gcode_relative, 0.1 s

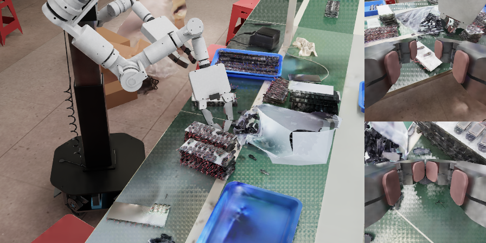R 579 -508 14, 20 -52 -83, -98 -7 -19, 13. L 491 -157 171, 58 -67 -46, -77 -64 -4, 47. Base. Camera 199 -2036 1131, 11 82 -56, 99 -13 0

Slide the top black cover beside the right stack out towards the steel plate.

T1 G91 G1 X-0.9 Y3.3 Z-0.2 A0.3 B0.8 C0.8 S12.3
T2 G91 G1 X0.0 Y0.0 Z0.0 A0.0 B0.0 C0.0 S45.9
